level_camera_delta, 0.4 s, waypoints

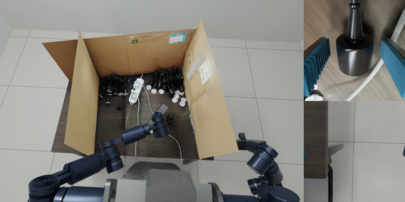R 482 1057 211, 0 95 32, 100 1 -1, 92. L 65 1194 426, 7 91 41, -62 36 -70, 47. Camera 1221, 2 92 40, 100 -2 0

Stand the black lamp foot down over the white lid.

R502499500 L502502502500499500489
